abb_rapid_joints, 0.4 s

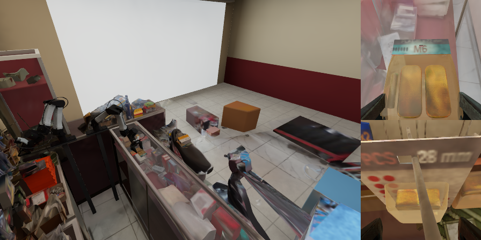R joints -51 65 15 13 38 24, 95 -431 255, -8 -87 -48, -100 9 1, 69. L joints 39 144 60 45 27 18, 436 398 70, 83 8 -55, 11 -99 3, 65. Camera 1678 -72 1142, -68 53 -50, 62 79 0
T_ROB_R: MoveAbsJ [-51.1,65.2,15.5,12.8,37.6,24.5], vmax, fine, tool0;
T_ROB_R: g_MoveTo 68.5;
T_ROB_L: MoveAbsJ [38.6,143.7,60.4,45.2,27.1,17.8], vmax, fine, tool0;
T_ROB_L: g_MoveTo 65.1;

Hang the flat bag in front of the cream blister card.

T_ROB_R: MoveAbsJ [-47.6,39.1,11.8,-6.9,30.8,18.9], vmax, fine, tool0;
T_ROB_R: g_MoveTo 69.2;
T_ROB_L: MoveAbsJ [33.7,129.5,52.0,41.2,28.8,21.4], vmax, fine, tool0;
T_ROB_L: g_MoveTo 54.7;
